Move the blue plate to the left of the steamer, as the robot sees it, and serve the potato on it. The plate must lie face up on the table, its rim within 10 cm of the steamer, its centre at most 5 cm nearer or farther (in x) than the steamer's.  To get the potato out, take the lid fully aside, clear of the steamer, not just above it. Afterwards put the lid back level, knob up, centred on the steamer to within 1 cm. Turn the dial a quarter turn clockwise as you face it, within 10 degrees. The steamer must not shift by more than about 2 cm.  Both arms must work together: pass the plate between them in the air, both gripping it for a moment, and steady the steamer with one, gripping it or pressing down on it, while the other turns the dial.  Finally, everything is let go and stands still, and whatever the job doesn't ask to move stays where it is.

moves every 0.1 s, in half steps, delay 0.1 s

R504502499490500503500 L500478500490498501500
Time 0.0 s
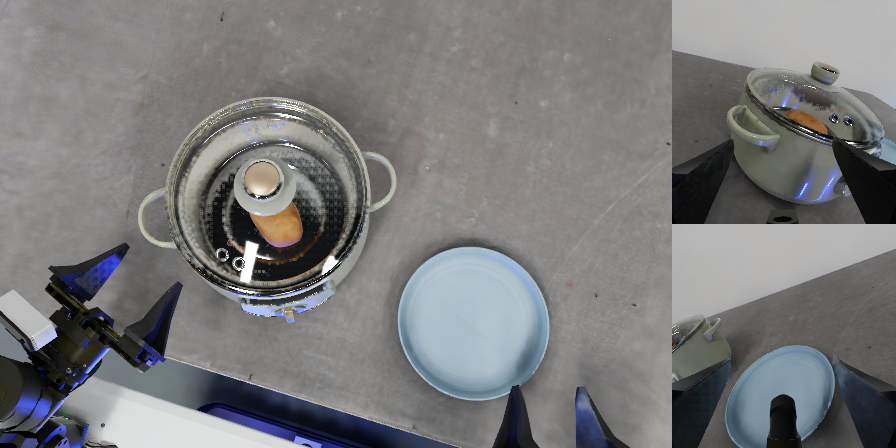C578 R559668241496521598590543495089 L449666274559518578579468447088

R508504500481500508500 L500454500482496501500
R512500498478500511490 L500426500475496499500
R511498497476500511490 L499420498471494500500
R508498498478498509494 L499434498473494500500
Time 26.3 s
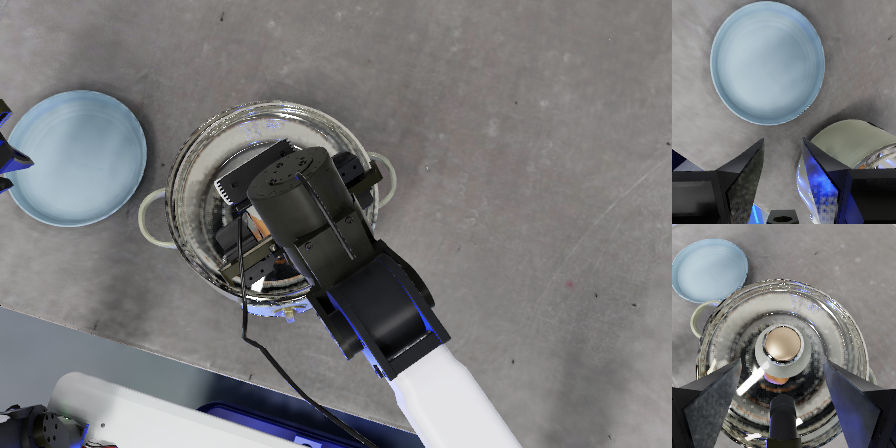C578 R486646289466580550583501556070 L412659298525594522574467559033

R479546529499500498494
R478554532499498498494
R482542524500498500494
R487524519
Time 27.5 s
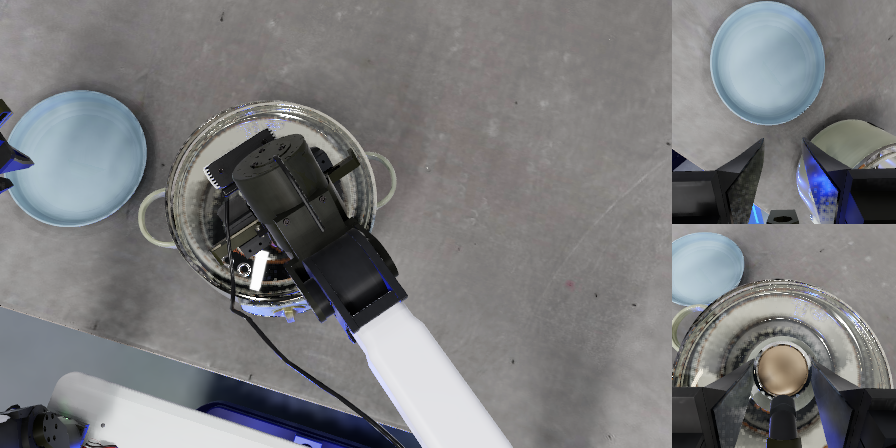C578 R481657295466581549582500557045 L413660298524595521574468559033

R520446496500504500490 L560502497499504502508
R539430492502510501490 L568502496497502505508
R535432500507510504490 L548502498497500505505
R548442500512514507490 L539502497497500505506
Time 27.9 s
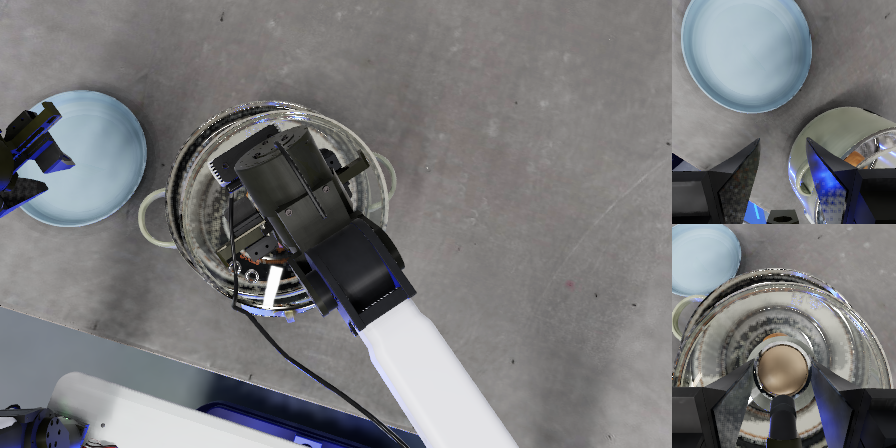C578 R486652293471584545584500554045 L425660298523596519577470556041

R562456498512516507490 L539502499499500504506
R575466494510518505490 L550500500499502502500
R552466505512514507490 L532500501
R549466504514514506490 L532502501499500504506
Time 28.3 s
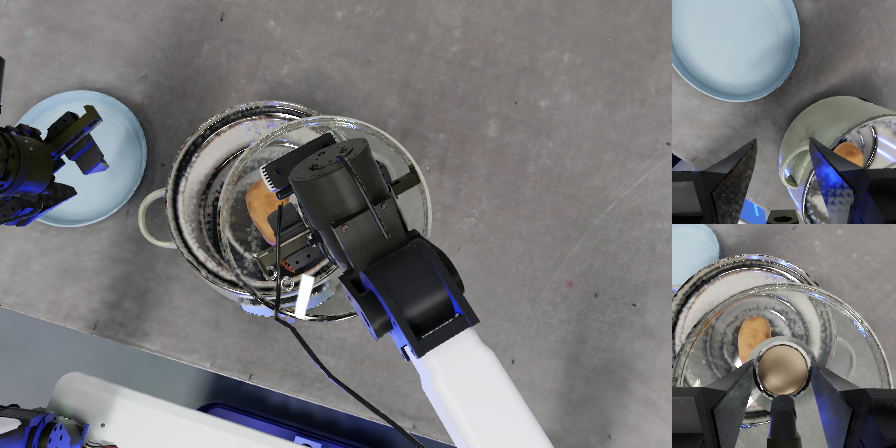C578 R499651290476584548589499546045 L433660297521596517579473555047

R554466500513516509490 L539502499499500504506
R572466495512518507490 L550502500499502504500
R552464505514514504490 L532500501
R550466506514514504490 L532500501499500504505
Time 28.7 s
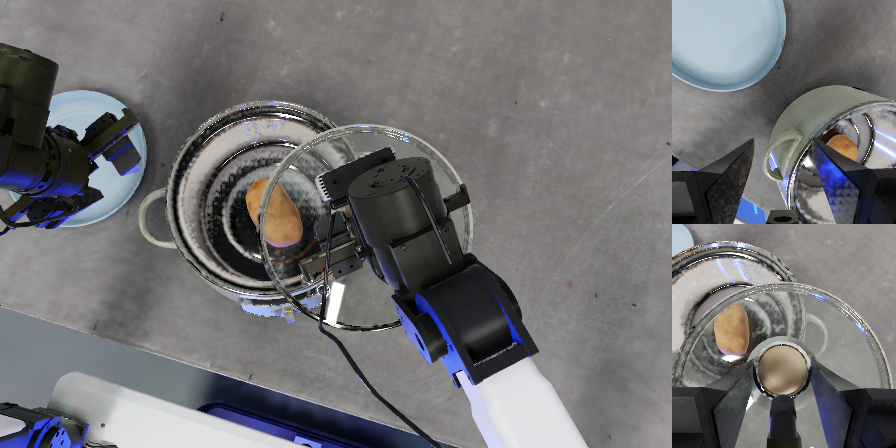C578 R510651288480584551593499538045 L441660297519597516580475554052

R556470500512516507490 L540500501497500505505
R574470495510518505490 L551502497497502505500
R553466503514514504490 L530502497
R551468502514514504490 L529502498499500504506
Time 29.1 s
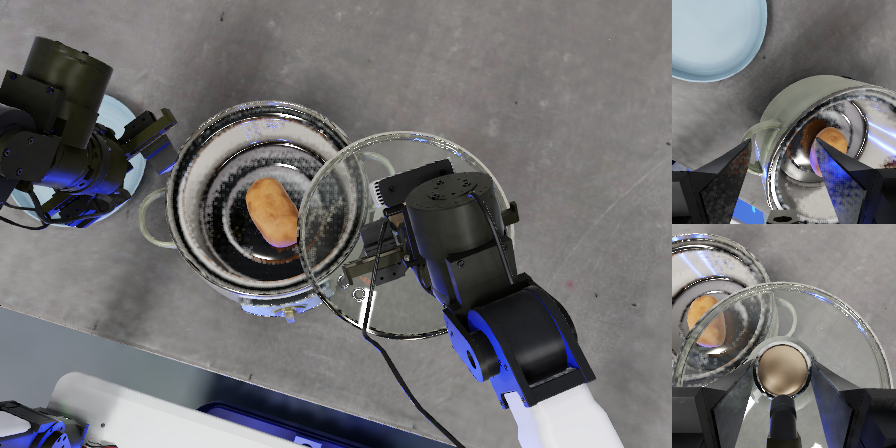C578 R522651285485584552596499529045 L450660297518597515582477552056

R558470497512514505490 L537502499497500505506
R574470497511518503490 L549504496497502505500
R555470502513514502490 L530502497
R550472500513512502490 L530502497497500505506
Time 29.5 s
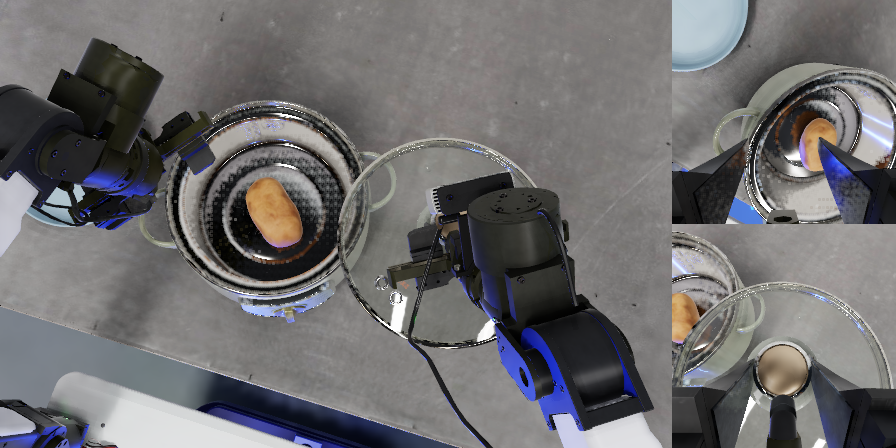C578 R533651283489584554598500520045 L458661296516598514583479551062

R558472497513514502490 L537502499497500505506
R574470497513518500490 L549504496497502505500
R555470502513512500490 L530504497
R552472501513512500490 L529504498497500505506
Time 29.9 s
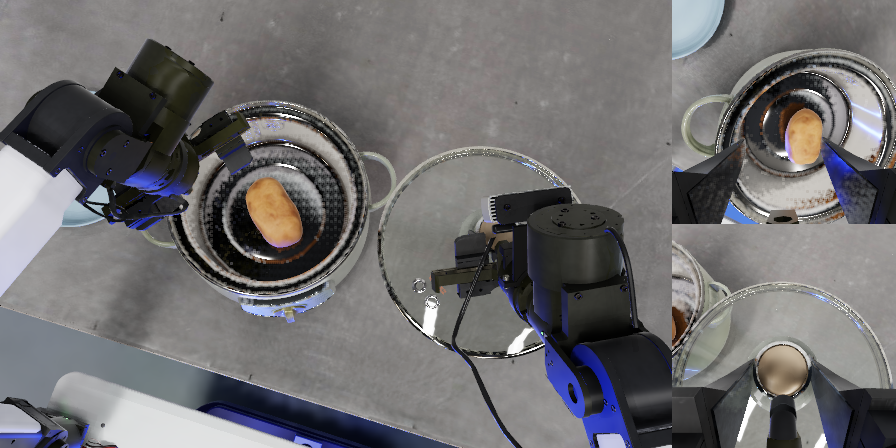C578 R544651281494583555599500511045 L466661296515598513585481550067

R555474496513512500490 L533502499498500507506
R561474496513514500490 L539504497497502505500
R556472500513512500490 L530504497
R531472505513506500490 L514504498
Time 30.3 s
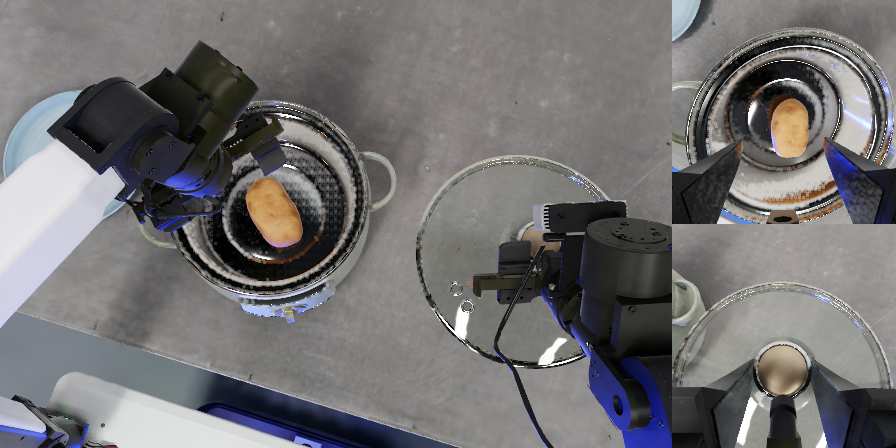C578 R555651278499584555600500502045 L473661296513598511586483549073

R509472510513500500490 L514502498497500505506
R497472511513498500490 L518502499498500507506
R499472511513500500490 L520504498498500507500
R501472510513500500490 L516504497
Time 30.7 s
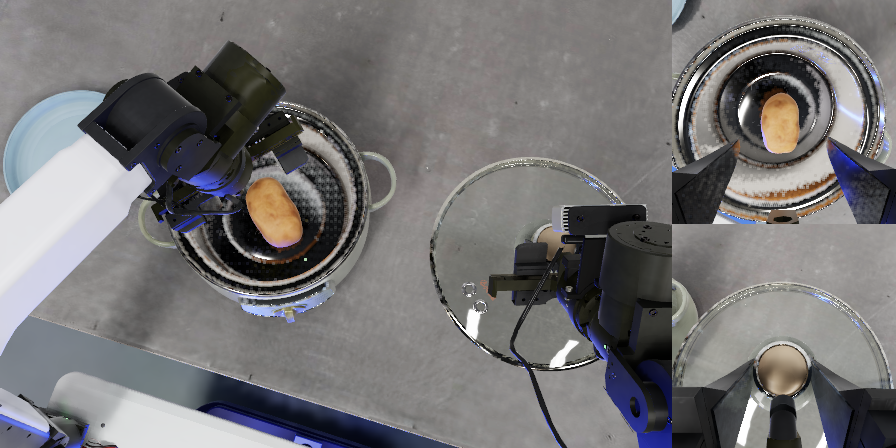C578 R556651278499583555600500502045 L478661296511599510586485548078

R501472510513500500490 L512504498
R501476510510500499490 L510504499499500502500
R500486506506500500490 L510504499
R501492504 L510504499499502504500
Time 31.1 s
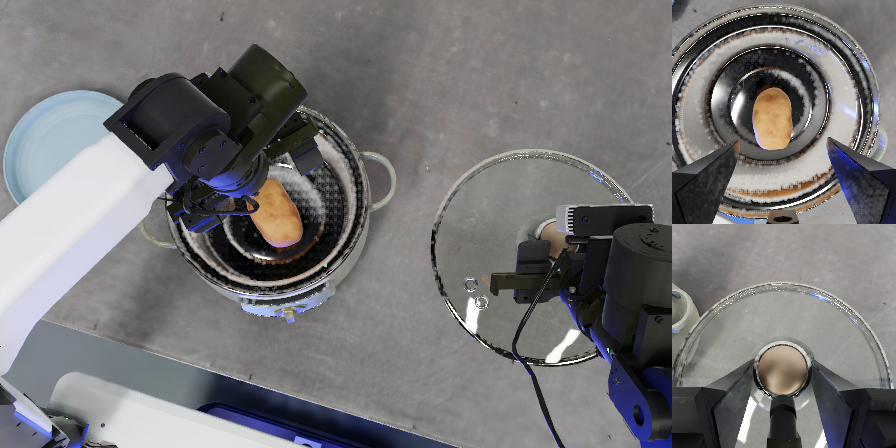C578 R556649279499581558600500502045 L480661296511599510586485548078

R501492504 L508504498
R501494502 L502504499
R501496502 L496504501
L496504499
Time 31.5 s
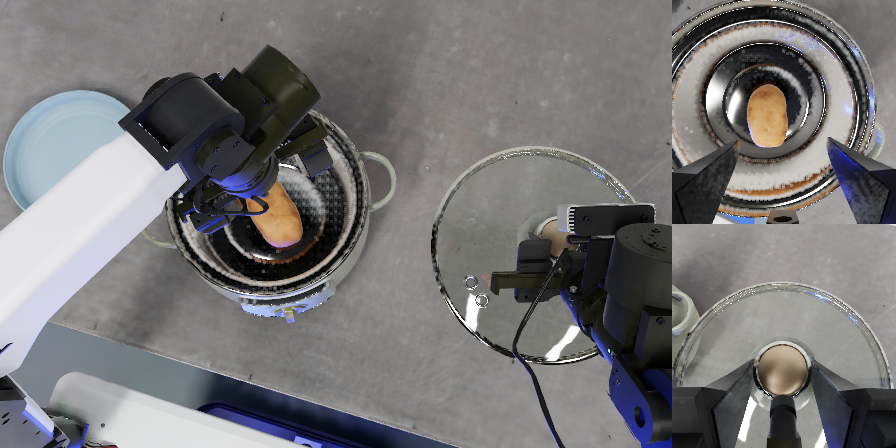C578 R556648279499580559600500502045 L482661295511599510587486547078

L496504499
L496504499
L496502499
hold
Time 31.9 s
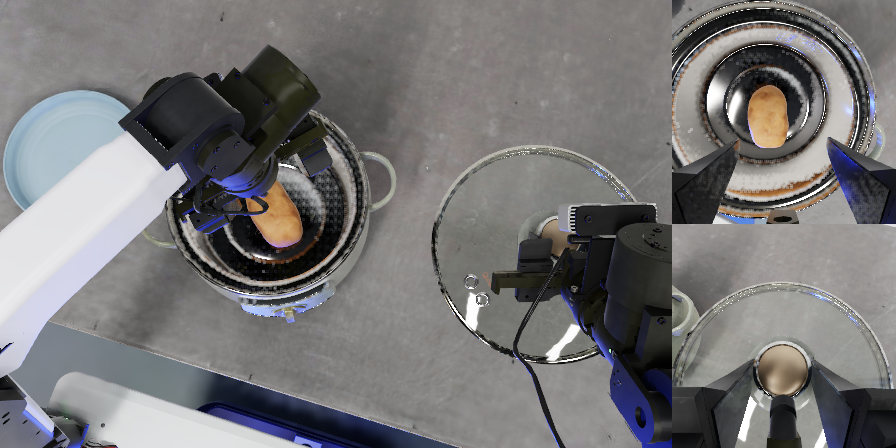C578 R556648279499580559600500502045 L482661295510599510587487547078

hold
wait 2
L499528496497496503500
L498556492493494504500
L500572494495494504500
